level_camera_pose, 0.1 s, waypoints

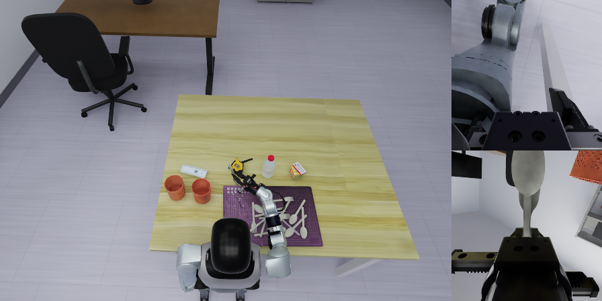R 50 994 564, -77 -4 63, -63 20 -75, 9. L -164 1428 234, -5 93 37, -98 3 -19, 57. Camera 1184, 1 82 57, 100 -1 0
R513748391423496563437520425009 L459857309495593537402503481057

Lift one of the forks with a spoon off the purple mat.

R510746389425483564435510425000 L459857309495593537402503481056
